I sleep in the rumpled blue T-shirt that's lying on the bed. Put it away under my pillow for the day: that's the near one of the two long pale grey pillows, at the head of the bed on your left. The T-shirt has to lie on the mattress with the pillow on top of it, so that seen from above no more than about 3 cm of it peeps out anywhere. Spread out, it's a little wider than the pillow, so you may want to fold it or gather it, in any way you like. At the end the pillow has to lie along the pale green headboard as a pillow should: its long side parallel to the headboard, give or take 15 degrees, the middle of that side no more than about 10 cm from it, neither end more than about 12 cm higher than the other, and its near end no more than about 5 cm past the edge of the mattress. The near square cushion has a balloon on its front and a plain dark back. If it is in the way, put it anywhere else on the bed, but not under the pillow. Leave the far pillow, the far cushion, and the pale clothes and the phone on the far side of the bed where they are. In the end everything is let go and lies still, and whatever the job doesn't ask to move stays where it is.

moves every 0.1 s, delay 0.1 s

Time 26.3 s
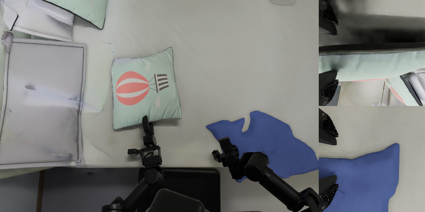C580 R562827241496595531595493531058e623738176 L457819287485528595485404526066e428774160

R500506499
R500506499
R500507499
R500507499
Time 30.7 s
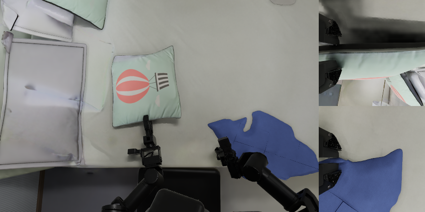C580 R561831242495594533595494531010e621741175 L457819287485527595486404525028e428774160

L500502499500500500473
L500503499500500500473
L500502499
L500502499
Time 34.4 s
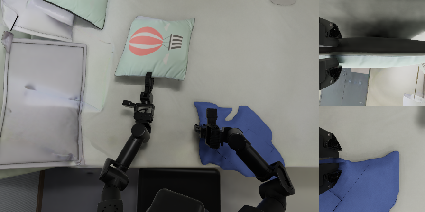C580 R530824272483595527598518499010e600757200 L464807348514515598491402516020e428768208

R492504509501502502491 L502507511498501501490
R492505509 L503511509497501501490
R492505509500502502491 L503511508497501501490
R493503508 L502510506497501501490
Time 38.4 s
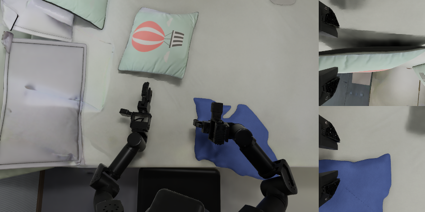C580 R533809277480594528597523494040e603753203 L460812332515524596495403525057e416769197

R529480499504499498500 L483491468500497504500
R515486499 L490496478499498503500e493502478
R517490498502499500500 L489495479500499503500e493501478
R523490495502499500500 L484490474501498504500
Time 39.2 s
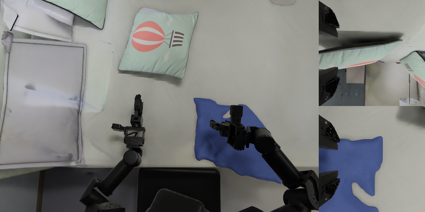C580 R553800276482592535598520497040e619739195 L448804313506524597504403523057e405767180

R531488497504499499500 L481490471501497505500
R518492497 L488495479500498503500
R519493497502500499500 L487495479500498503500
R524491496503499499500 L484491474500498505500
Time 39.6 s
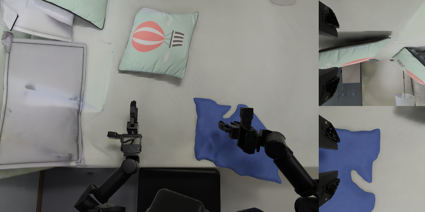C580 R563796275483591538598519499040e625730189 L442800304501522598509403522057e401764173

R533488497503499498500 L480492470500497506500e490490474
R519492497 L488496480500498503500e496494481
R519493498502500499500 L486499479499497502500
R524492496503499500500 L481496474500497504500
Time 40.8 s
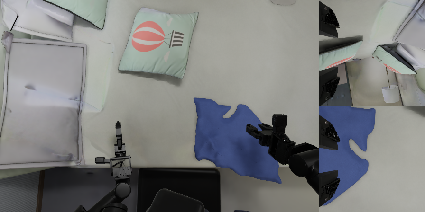C580 R595786271487587547599514503040e628679179 L421794276485517597521404520057e391752152

R533489497503500499500 L477503470500495504500
R522493498 L486503479500498503500e501491483
R507498499 L486503479500498503500e501490483
L480501475501496503500
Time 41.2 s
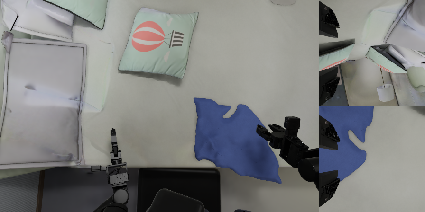C580 R605783270488586550599512504040e626673175 L413794267480515597525405520057e390747146

R498499501 L477504470500495503500
R498499501 L485503479500497502500
R498499501 L484503479500497502500
R498499500 L480501475501496503500
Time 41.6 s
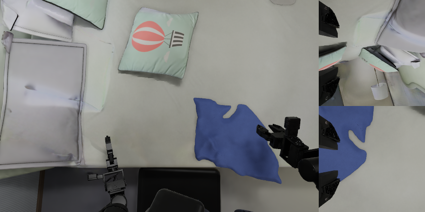C580 R605783270488586550599512504040e626673175 L406794257474512596528406519057e391743140

L477503470500496504500
L484503479499497503500
L483503479499497502500e507491483
L480502475501496503500e510489480
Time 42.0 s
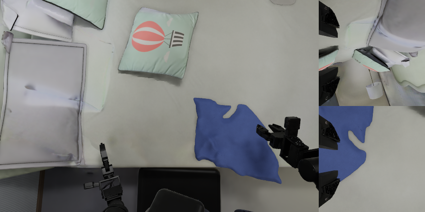C580 R604783270487586550599512504040e626673175 L399794248470510595531407520057e391738134

L475504469500495504500
L484503480500497502500
L483504481500497502500
L478504477501496503500
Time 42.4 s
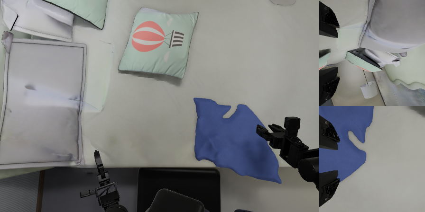C580 R604783270487586550599513504040e626673175 L391795239465507593534408519057e394734128

L473506472501495503500
L483504481501497502500
L481505483501496502500e512498489
L476506480502495502500
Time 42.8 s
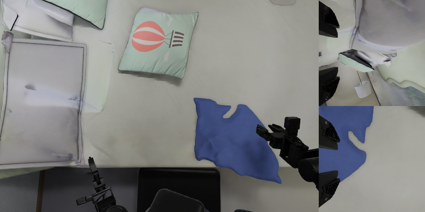C580 R604783270487586550599513504040e626673175 L382796231459503591536409519057e397732124

L471508475502494502500
L481505484501497501500
L480506485502497501500
L474508482504496502500
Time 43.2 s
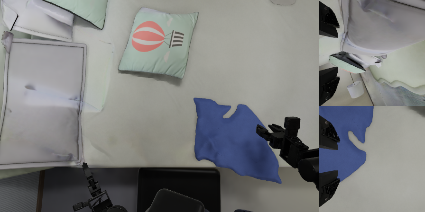C580 R604783270487586550599513504040e626673175 L373798223454499589537409518057e401733121

L469511479503494502500
L479506488502496501500
L479507489503496501500e511510499
L474510487505495501500e513515501
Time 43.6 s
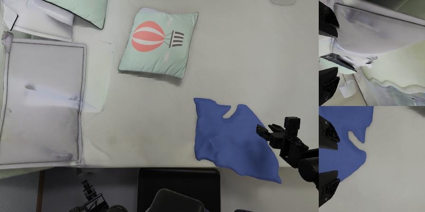C580 R604783270487586550599513504040e626673175 L363801217449494586538409516057e404735120

L468512483505494501500
L478507490503496500500
L478508490503496500500
L474511488504495501500
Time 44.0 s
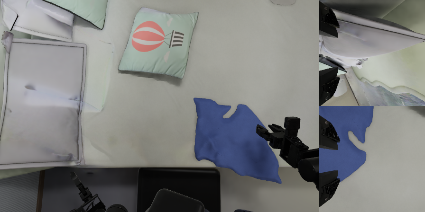C580 R604783270487586550599513504040e626673175 L353805211444489582538408513057e407740121

L468513485504494501500
L479507491504496500500
L477507493503497501500
L471509493504496501500
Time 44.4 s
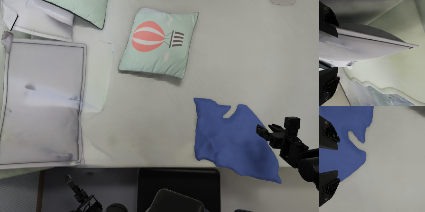C580 R604783270487586550599513504040e626673175 L343809206439484578538408511057e408746125

L467509492504495501500e501518517
L478505497503497500500e502513512
L482502502
L482501507
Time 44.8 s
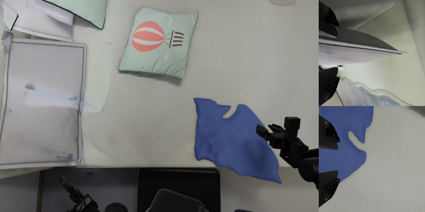C580 R604783270487586550599513504040e626673175 L333812204436480574538408509057e408751131

L482500508
L486500507
L489501505
L491500504
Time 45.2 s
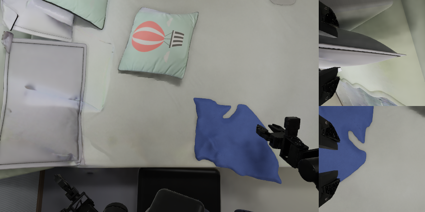C580 R604783270487586550599513504040e626673175 L327812207436480574538408508057e405753134

L492500504
L492500504
L492500504
L492501503
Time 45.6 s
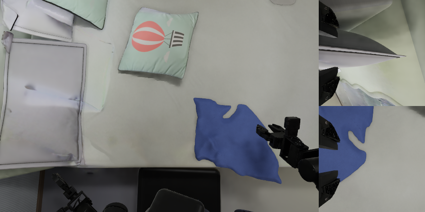C580 R604783270487586550599513504040e626673175 L324812208436480574538408508057e404753136

L494501502
L497500502
hold
hold
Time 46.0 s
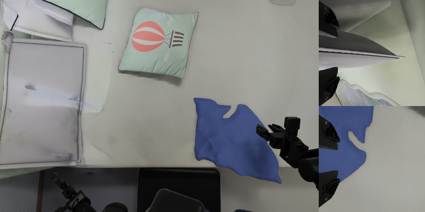C580 R604783270487586550599513504040e626673175 L322813208435480574538408508057e403753138

hold
L489497512
L480495522
L478492525501500500500
L486495515
L489496512
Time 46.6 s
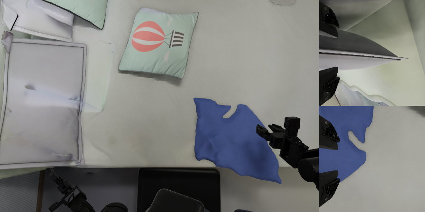C580 R604783270487586550599513504040e626673175 L316811216435480574538408508057e400754142

L489498512
L489496513
L491498510
L493499508
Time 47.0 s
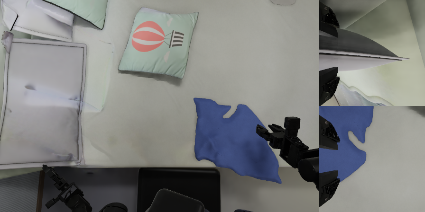C580 R604783270487586550599513504040e626673175 L311809220435480573538408508057e398754146

L495499506
L496499505
L496500505
L495500506
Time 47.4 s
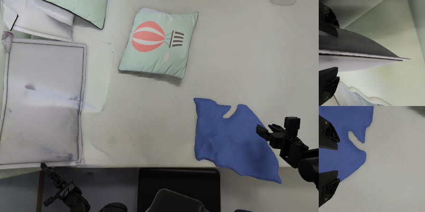C580 R604783270487586550599513504040e626673175 L309809223435480573538408508057e396755148

L495499506
L497499503
hold
hold
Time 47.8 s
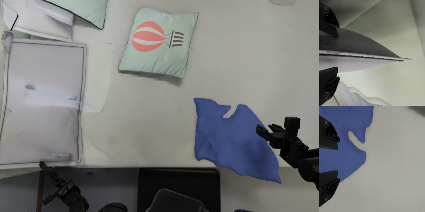C580 R604783270487586550599513504040e626673175 L308808225435480573538408508057e396755149

hold
hold
L500501500500499500460
L500501500500499500460
L501500500501500500460
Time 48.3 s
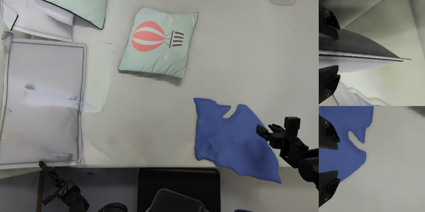C580 R604783270487586550599513504040e626673175 L308808224435480573538408508042e396755149

L501499501501500500467
L500500501500500500472
L500500501500500500473
L499500500500500500473
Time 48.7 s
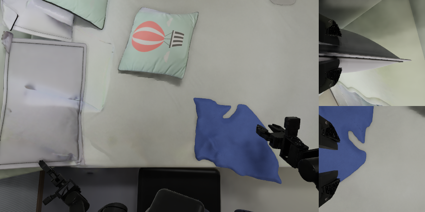C580 R604783270487586550599513504040e626673175 L308808224435480573538408508027e396755150

hold
hold
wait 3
L515484498498500498490
L530468495496499496490
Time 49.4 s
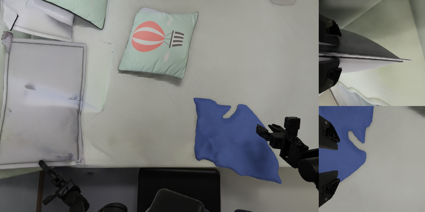C580 R604783270487586550599513504040e626673175 L309807225434480573537408508027e396754147

L537469491496501496490
L533478487496502497490
L530483489496502497490
L532489491496503498490
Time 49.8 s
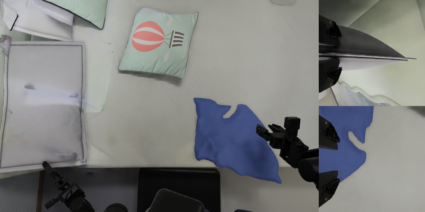C580 R604783270487586550599513504040e626673175 L322797223435488575532406512025e398742130

L535495492497505499490e515488478
L536498492497505499490e517490480
L535498491497504499490
L536498493497505499490
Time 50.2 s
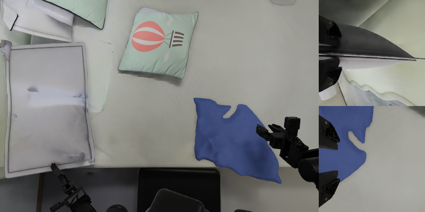C580 R604783270487586550599513504040e626673175 L336794221440492580531406514024e403736122

L536499493497505499490
L536499492497505499490
L537499493497505499490
L537499493498505499490e514490487
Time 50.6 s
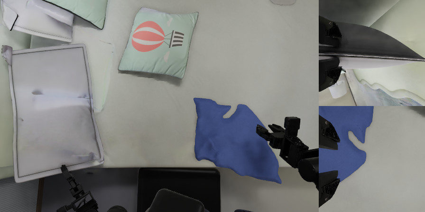C580 R604783270487586550599513504040e626673175 L351793219446496584531406516023e406731117

L537499494498506499490e515491487
L536499495497506499490
L536499496497505499490
L537499497498505499490
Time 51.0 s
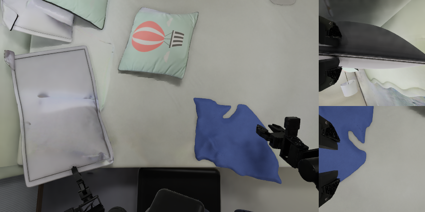C580 R604783270487586550599513504040e626673175 L366793218453500588531406516023e410727112

L538500498498505499490
L537499500498505499490
L537499502497505499490
L538500504497505500490
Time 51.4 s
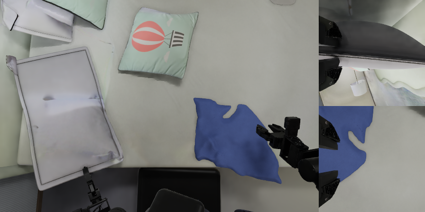C580 R604783270487586550599513504040e626673175 L381793218460504591531407518022e412724110

L538499504498506500490e509499496
L537499506498506499490e509500496
L537499507498505499490
L537499507499505499490
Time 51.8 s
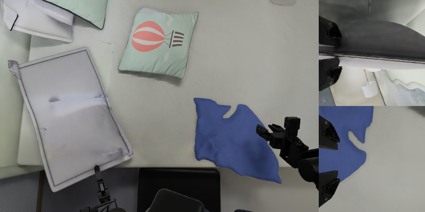C580 R604783270487586550599513504040e626673175 L396794220467509594532407520022e414724109

L537499508499505499490
L537498509499505500490
L538498509499505500490
L538498509499505499490
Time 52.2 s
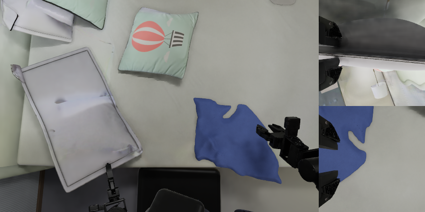C580 R604783270487586550599513504040e626673175 L410796222474513596533408522022e416725109

L537497509499505499490
L537497509499505500490
L536502510499505500490
L535506510499505500490e505516505
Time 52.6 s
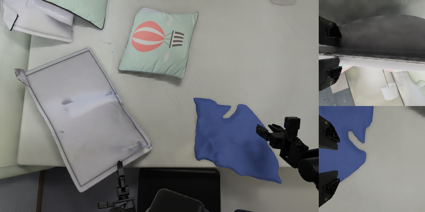C580 R604783270487586550599513504040e626673175 L425797225480517597534409523022e419728109

L532507510499504501490e504516506
L521502507
L513505506501501501490
L509510505500501502490
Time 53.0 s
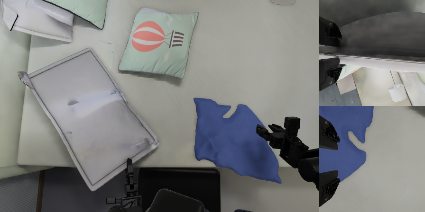C580 R604783270487586550599513504040e626673175 L435801228484520597536410524021e421734111

L508510505e501515508
L506508504501500502490e498514508
L506506504
L505504504
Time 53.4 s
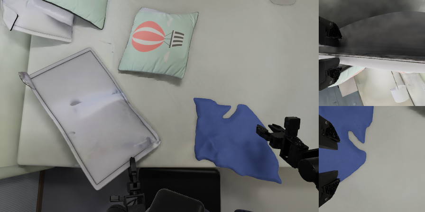C580 R604783270487586550599513504040e626673175 L437806229484520597538411525021e422739113

L503503503501500501490
L503503503
L503502503500500502490e496508507
L503502503e494508508
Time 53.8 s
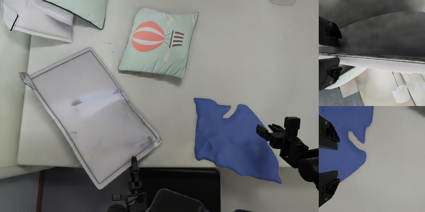C580 R604783270487586550599513504040e626673175 L439809230484521597539411525021e423742114

L503500503
L502498502
L501497501
L501497501
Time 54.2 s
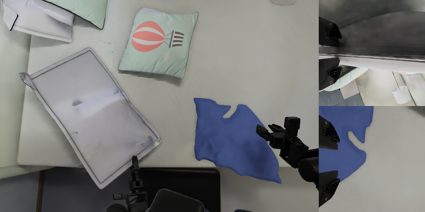C580 R604783270487586550599513504040e626673175 L439810230484521596540412526020e422744116

L501497501
L500497501
L500497501
L501497501
L500497501
L500498501501500500538
L500498501501500500538
L500500500500500500533
L499503498499500500516
L499504498499500500505
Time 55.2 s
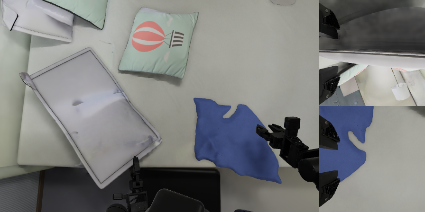C580 R604783270487586550599513504040e626673175 L440808231484519597540411523055e422744116

L500503498
L500502499
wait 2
L504497486499500499500
L508492472
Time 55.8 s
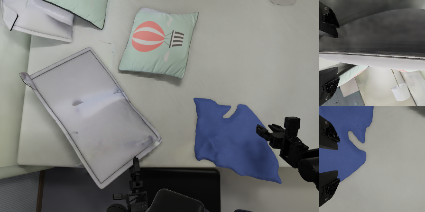C580 R604783270487586550599513504040e626673175 L440809230484519597540412524057e422743116

L511491465498501498500
L507495477
L516487496496505494500
L527477509493509488500
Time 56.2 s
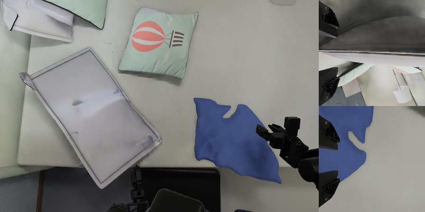C580 R604783270487586550599513504040e626673175 L443806220487523596538411526057e420735112

L533473515492511486500
L533475518491512487500
L532480520492513492500
L531484520493514496500
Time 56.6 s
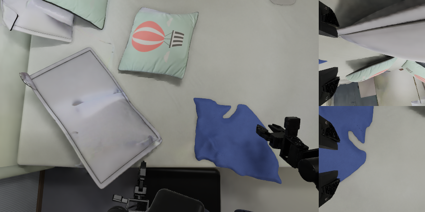C580 R604783270487586550599513504040e626673175 L456797226507537593527410534057e408730115

L522489516496510498500
L521492516498512501500
L527497517495516504500
L527497520497517507500
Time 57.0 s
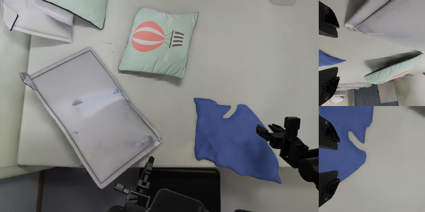C580 R604783270487586550599513504040e626673175 L467795231524545586533413537057e399732122

L525498520498517508500
L524501518498517509500
L524500519499517508500
L524501519499517508500
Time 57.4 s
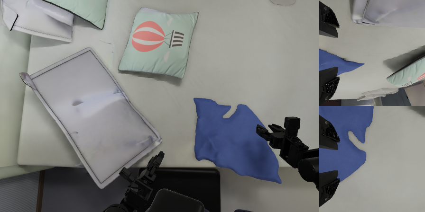C580 R604783270487586550599513504040e626673175 L478797237539554575551420532057e392740135

L523500519499517509500
L523500520499517509500
L524500520499517509500
L524501519498517509500e509529545
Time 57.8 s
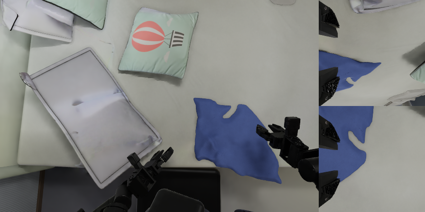C580 R604783270487586550599513504040e626673175 L488799243548563561568429520057e390749151

L525501519498517508500e513528547
L525500521499516508500
L525501521499516508500
L527502520498517508500
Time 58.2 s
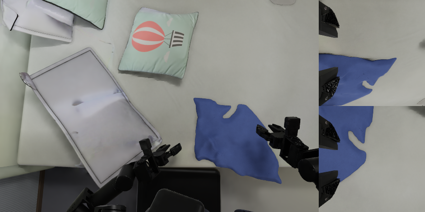C580 R604783270487586550599513504040e626673175 L498802248552573545580440505057e396760170

L527504520498516510500
L529508519499514511500
L531512517500512511500
L523509511500508508500
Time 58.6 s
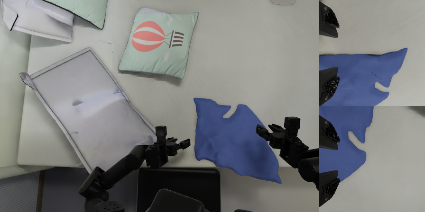C580 R604783270487586550599513504040e626673175 L508806254548582531588453490057e407766192

L521512509501505508500
L523521508502503511500
L525521506501502511500
L517513504501501507500
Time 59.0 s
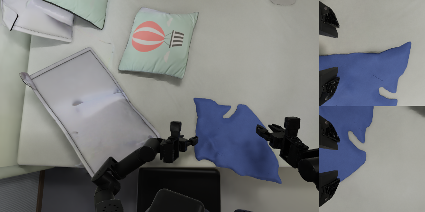C580 R604783270487586550599513504040e626673175 L517813258537588529593466484057e420769202

L513511504502501505500
L512513504501500506500
L512511502501500506500
L510508503501500505500e510496513
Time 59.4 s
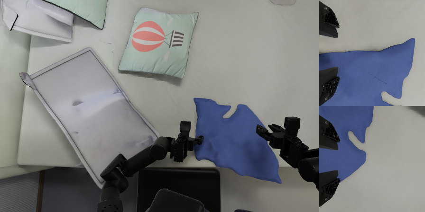C580 R604783270487586550599513504040e626673175 L522819259529591530595475483057e429769206

L508507502501500503500e505495513
L506506503501500503500
L506505501501500503500
L506504502
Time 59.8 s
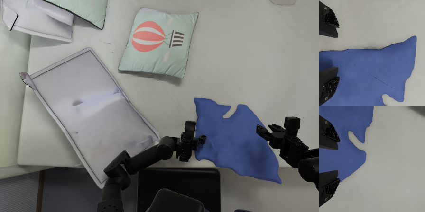C580 R604783270487586550599513504040e626673175 L525822260524592531597480483057e432768210

L506504502501500502500e503495510
L505504502e503494513
L504502501501500502500
L501502501
